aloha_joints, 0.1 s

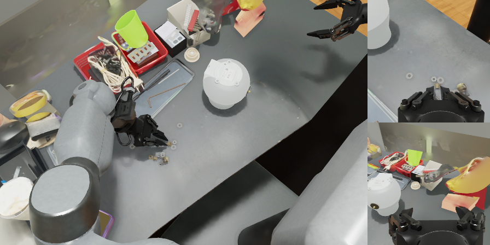R joints 84 -73 -86 117 3 -30 -78, 308 -451 220, 76 30 -58, 39 -92 3, 89. L joints -14 -73 89 -54 -27 -30 64, 421 31 21, -46 -34 -82, -59 81 0, 16. Camera 169 229 973, 25 -27 -93, -74 -67 0
[-0.246, -1.278, 1.553, -0.946, -0.480, -0.526, 1.113, 0.18, 1.469, -1.270, -1.508, 2.043, 0.059, -0.520, -1.362, 1.00]

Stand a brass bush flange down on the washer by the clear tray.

[-0.220, -1.281, 1.527, -0.935, -0.448, -0.519, 1.118, 0.18, 1.469, -1.270, -1.508, 2.043, 0.059, -0.520, -1.362, 1.00]
